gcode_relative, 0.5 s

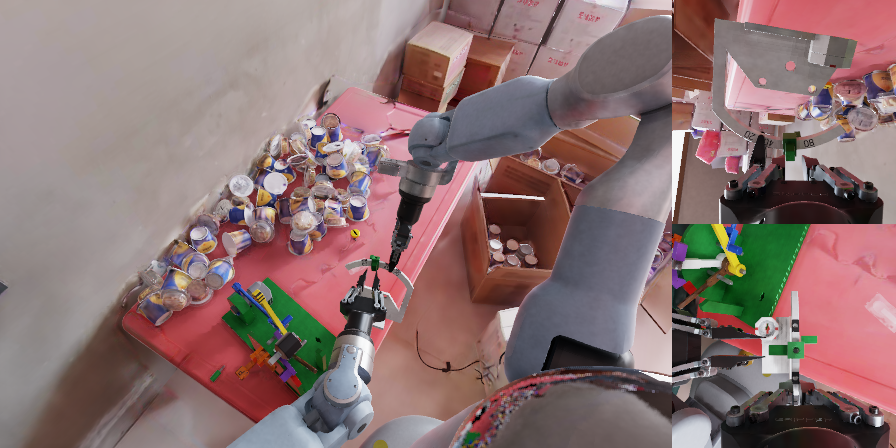R 296 -372 159, -9 50 -86, 29 -82 -50, 8. L 320 -324 179, 34 -91 -24, 93 36 -5, 19. Camera 149 61 906, 34 -50 -80, -82 -57 0

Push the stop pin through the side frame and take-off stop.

T1 G91 G1 X0.0 Y0.0 Z0.0 A0.0 B0.0 C0.0 S0.0
T2 G91 G1 X-5.1 Y14.2 Z4.5 A0.0 B0.0 C0.0 S19.7
